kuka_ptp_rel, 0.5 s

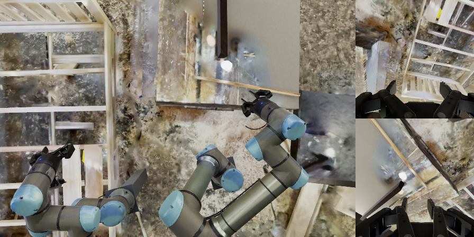R joints 28 -125 115 -93 -61 -88, 368 -437 380, 51 7 -86, -44 88 -19, 44. L joints 73 -127 111 -104 -81 -14, 372 374 441, 52 1 -86, -2 100 1, 88. Camera 293 -75 1390, 6 -4 -100, -26 -97 2

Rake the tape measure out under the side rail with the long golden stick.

R: PTP_REL {A1 -12.50, A2 9.99, A3 1.08, A4 2.64, A5 6.14, A6 -54.37}
R: GRIP(43.7)
